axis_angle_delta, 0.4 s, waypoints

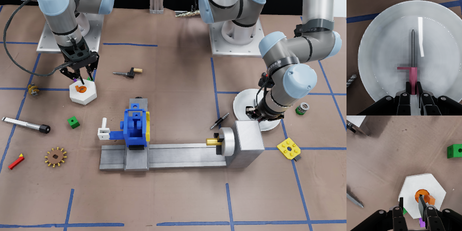R 320 -246 78, 9 5 -99, 55 -83 1, 29. L 448 373 21, -16 2 -99, 13 99 0, 13. Camera 869 17 792, -49 6 -87, 2 100 5

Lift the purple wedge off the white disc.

right position: -3.8 -6.4 -0.3; rotation: -0.16 0.41 0.90 11.8; gripper: 3.0
left position: 0.0 0.0 0.0; gripper: 0.0
